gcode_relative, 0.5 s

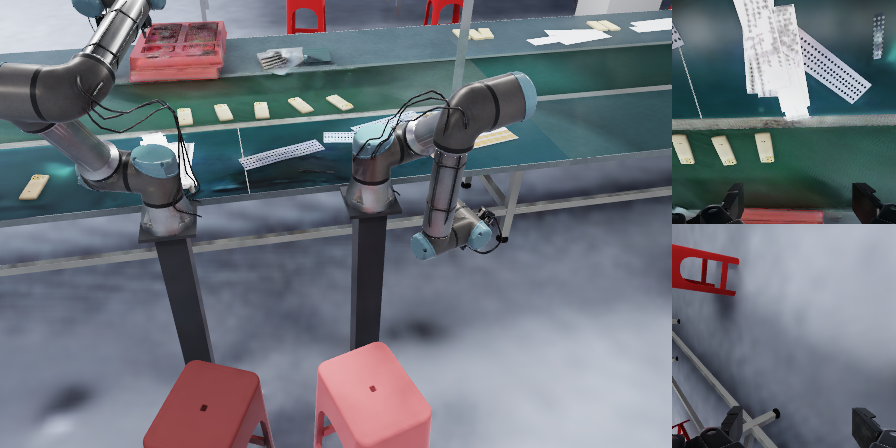R -73 -665 -131, 30 -62 -72, -22 69 -69, 88. L 377 362 429, 48 -1 -88, 1 100 0, 87. Camera -1386 65 1016, 78 -15 -61, -19 -98 0

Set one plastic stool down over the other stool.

T1 G91 G1 X-87.0 Y73.4 Z-124.2 A15.0 B14.1 C-10.9 S87.6
